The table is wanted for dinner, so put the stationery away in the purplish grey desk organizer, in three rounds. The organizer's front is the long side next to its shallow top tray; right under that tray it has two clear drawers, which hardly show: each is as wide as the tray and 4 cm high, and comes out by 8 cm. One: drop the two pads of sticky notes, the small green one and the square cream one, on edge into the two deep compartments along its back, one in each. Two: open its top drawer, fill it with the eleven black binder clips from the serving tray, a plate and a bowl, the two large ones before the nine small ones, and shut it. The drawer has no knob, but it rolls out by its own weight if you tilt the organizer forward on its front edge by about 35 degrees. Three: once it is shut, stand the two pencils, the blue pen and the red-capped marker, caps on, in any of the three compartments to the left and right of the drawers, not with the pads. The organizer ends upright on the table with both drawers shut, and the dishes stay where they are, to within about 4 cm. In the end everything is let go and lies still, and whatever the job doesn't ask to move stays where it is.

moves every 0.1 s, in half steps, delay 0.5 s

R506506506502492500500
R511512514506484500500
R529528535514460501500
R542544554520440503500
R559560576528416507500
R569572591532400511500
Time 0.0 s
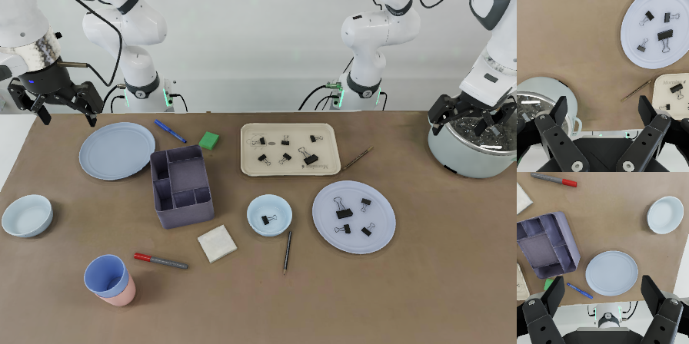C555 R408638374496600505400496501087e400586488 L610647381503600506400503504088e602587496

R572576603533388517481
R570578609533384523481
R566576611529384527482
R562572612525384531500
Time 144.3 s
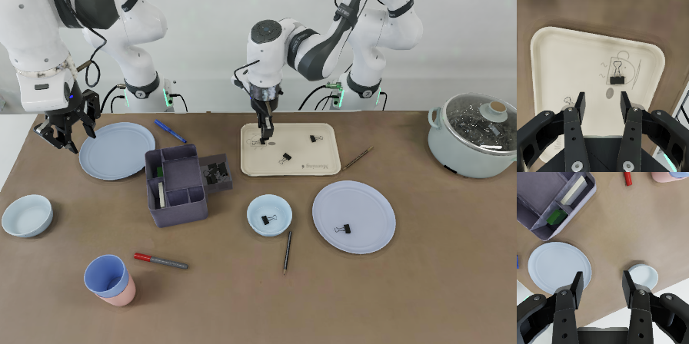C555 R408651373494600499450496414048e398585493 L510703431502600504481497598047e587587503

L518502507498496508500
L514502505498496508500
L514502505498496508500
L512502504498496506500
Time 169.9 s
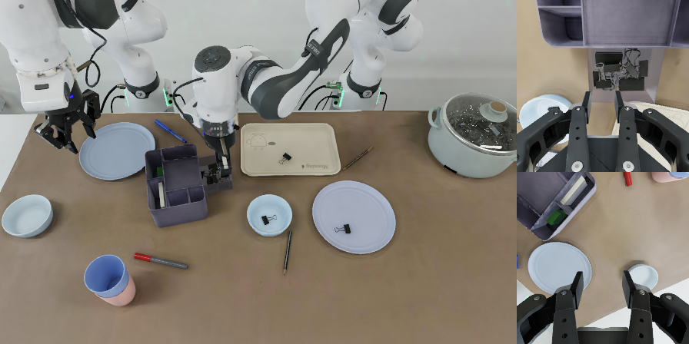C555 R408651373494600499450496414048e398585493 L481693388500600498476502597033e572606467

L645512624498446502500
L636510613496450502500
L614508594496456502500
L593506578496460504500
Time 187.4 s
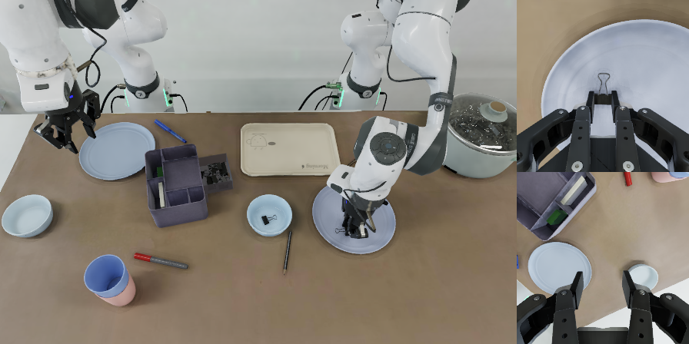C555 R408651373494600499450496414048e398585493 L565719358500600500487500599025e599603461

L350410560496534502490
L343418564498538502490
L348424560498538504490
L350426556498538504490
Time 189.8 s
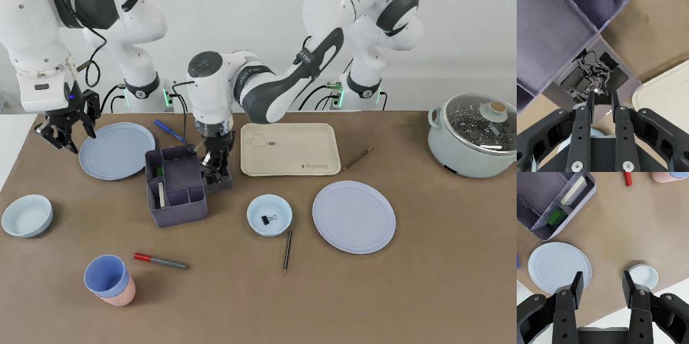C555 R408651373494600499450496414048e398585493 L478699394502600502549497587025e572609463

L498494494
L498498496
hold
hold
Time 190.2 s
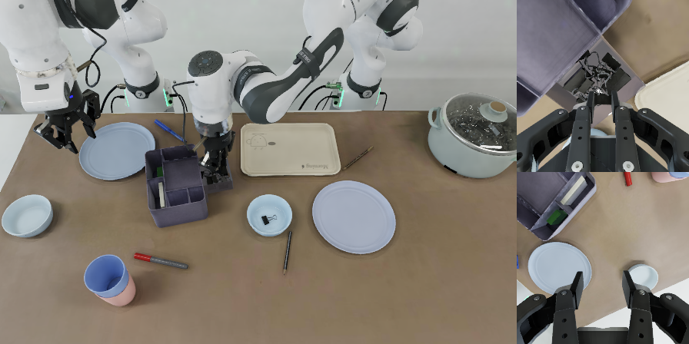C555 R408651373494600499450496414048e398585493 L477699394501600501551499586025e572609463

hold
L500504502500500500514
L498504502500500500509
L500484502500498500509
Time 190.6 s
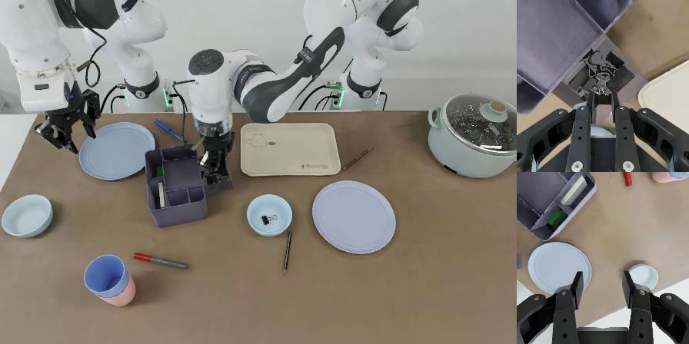C555 R408651373494600499450496414048e398585493 L477698392500600500552500585024e572609463

L500464502
L510452508500482500513
L521446517502466500514
L543458534502432498513
L562468548504406498500
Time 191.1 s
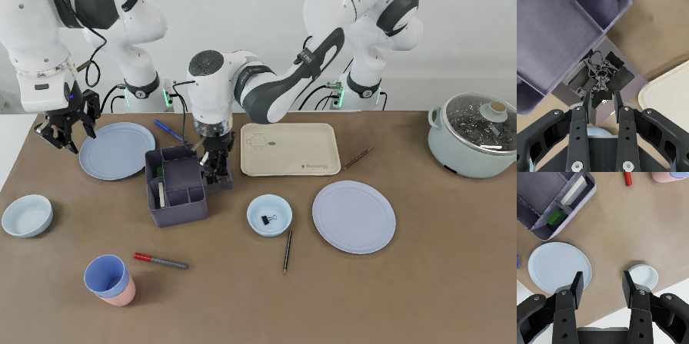C555 R408651373494600499450496414048e398585493 L477698392500600500552500585033e572609463

L578488557504394498500
L586504561502392498500
L580514555500406498500
L572520551500418498500
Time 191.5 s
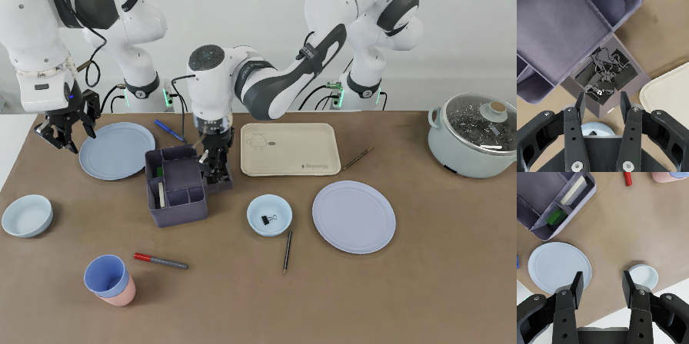C555 R408651373494600499450496414048e398585493 L477694391499600499545501589047e573608463

L558516544500438498500
L545510538500454500500
L533504529500470500500
L525498525500480500500
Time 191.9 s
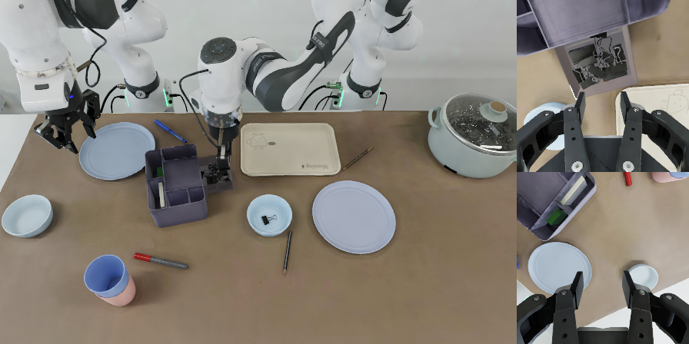C555 R408651373494600499450496414048e398585493 L483692395499600500498500600047e576603468

L521496523500486502500
L517494521500488502500
L517494521500490502500
L519494521502490500500
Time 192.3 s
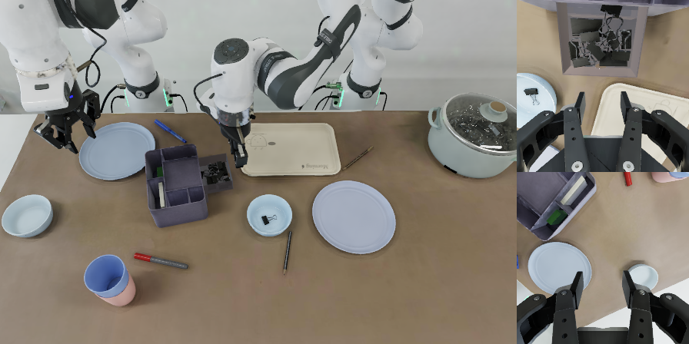C555 R408651373494600499450496414048e398585493 L489695398501600500471500596047e578599473

L517494519500492500500
L515496515
L508500510
L504502506
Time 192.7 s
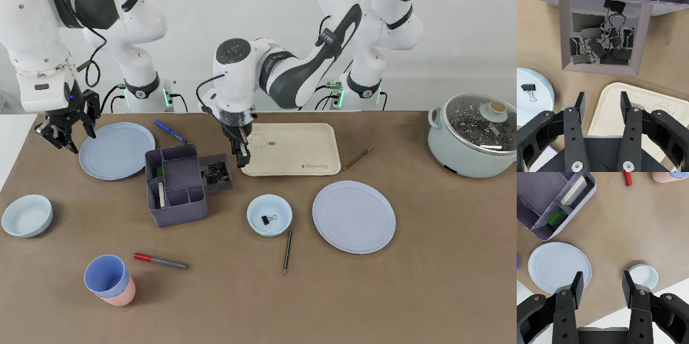C555 R408651373494600499450496414048e398585493 L490696399500600500468500595047e578598474

L498504500
L496504498
L494504496
L494502496
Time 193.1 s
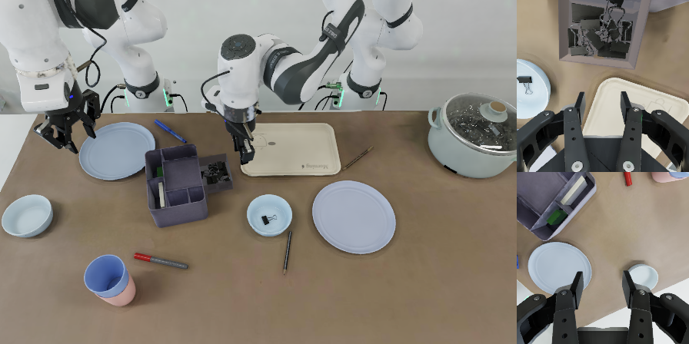C555 R408651373494600499450496414048e398585493 L492695401500600500464500593047e579596477

L494502496
L494502496
L494502496
L494502496
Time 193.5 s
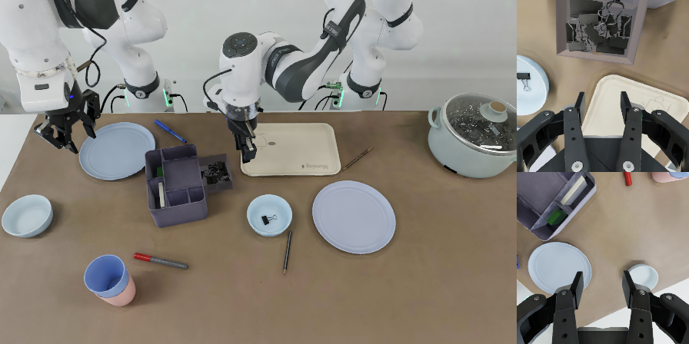C555 R408651373494600499450496414048e398585493 L493695402500600500464501593047e580596478

L494502496
L494502496
L494502496
L494500498
L496500498
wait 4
L509502486
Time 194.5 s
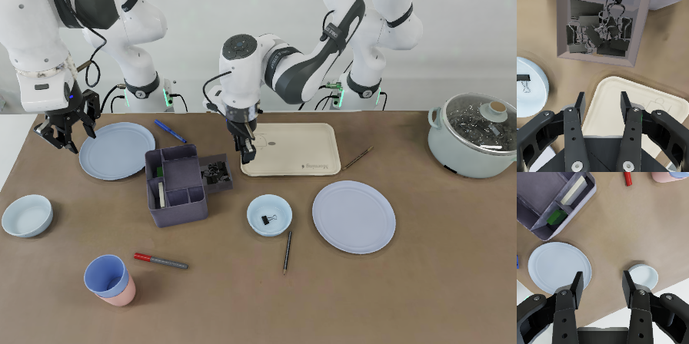C555 R408651373494600499450496414048e398585493 L492695401500600500464500593047e580596477

L517508471
L535518433
L552528400
L563536374
L567540363
L563542362
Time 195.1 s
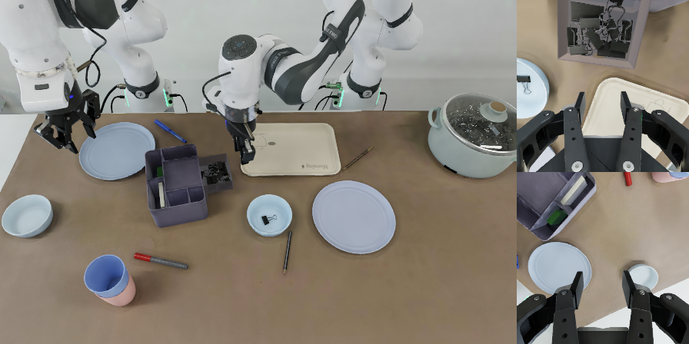C555 R408651373494600499450496414048e398585493 L492695401500600500463500593047e580597476

L559540366
L546548392
L535556417
L522560451500504496500
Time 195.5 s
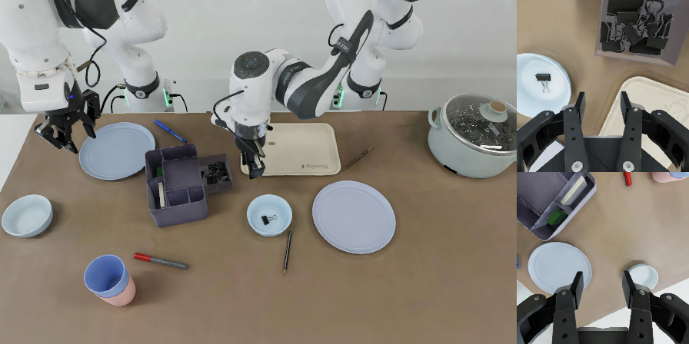C555 R408651373494600499450496414048e398585493 L499698388499600500463499593047e580600471

L511558472500504496500
L505552484498504496500
L505548486496504496500
L506542488494504496500
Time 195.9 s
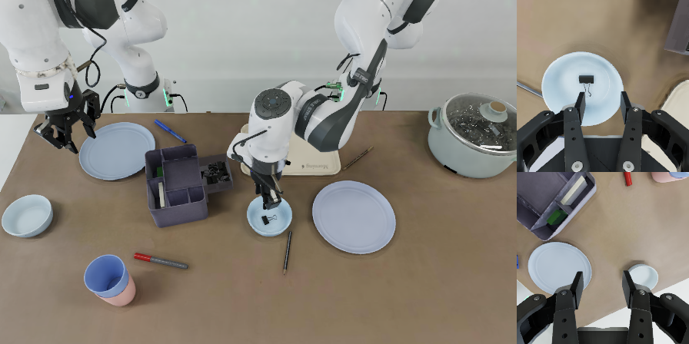C555 R408651373494600499450496414048e398585493 L508705370498600500462499593047e581607461

L506536488494504496500
L506524490494504496500
L508514492494502496500
L508504492494502496500
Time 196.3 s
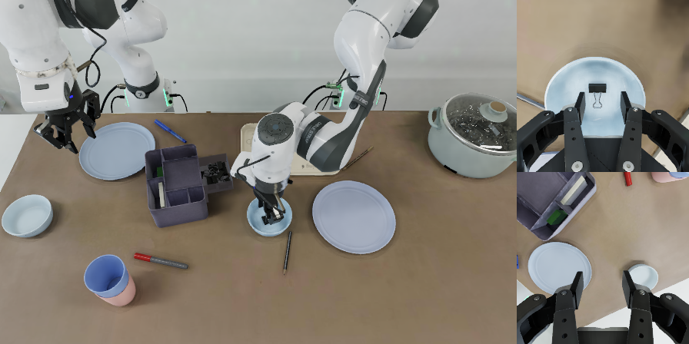C555 R408651373494600499450496414048e398585493 L509714367499600503462497593047e580612456

L508500492494502496500
L508500494494502496500
L508500494494502496500
L508500496494502496500
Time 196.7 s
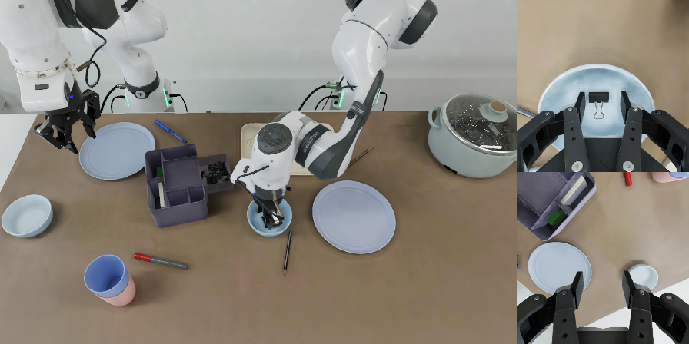C555 R408651373494600499450496414048e398585493 L509720366498600503463497593047e580614454

L506500498
L506500502498500498460
L506500504500500498460
L506500506500500500460
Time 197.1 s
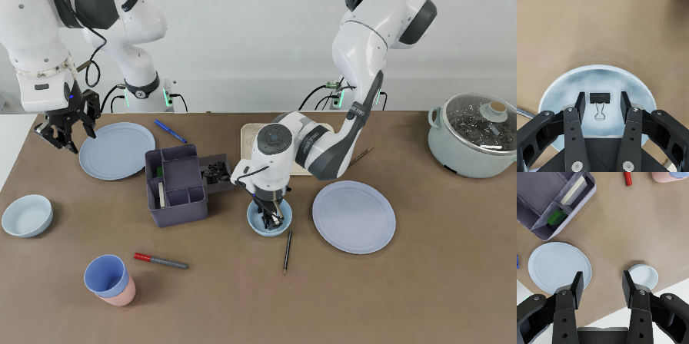C555 R408651373494600499450496414048e398585493 L509720366499600502463497593047e580614454

L504502510502500500473
L502502510502500500476
L502502510502500500476
L502504510502500500476
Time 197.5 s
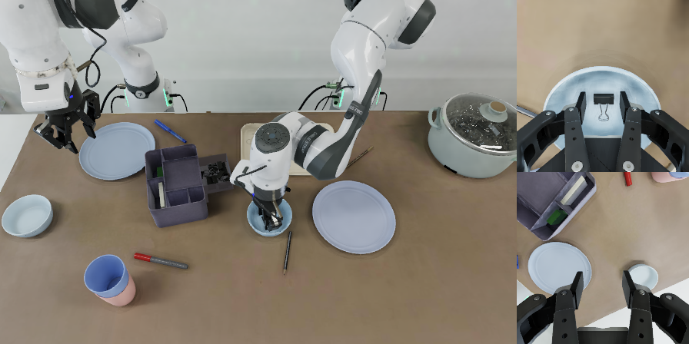C555 R408651373494600499450496414048e398585493 L509720364500600500464500593037e579614454

L502502510
L502502508
L500502506
L500502504
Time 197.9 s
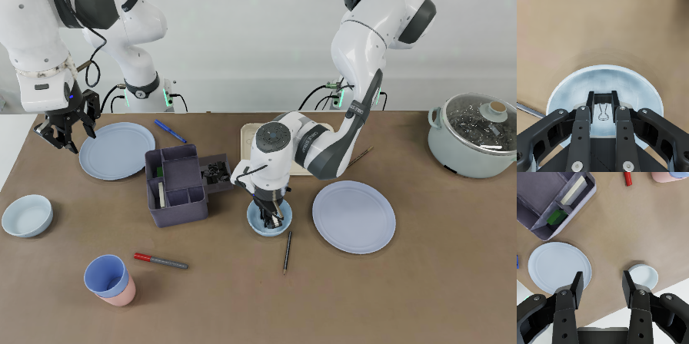C555 R408651373494600499450496414048e398585493 L509720364500600500464500593025e579614454

hold
hold
hold
hold
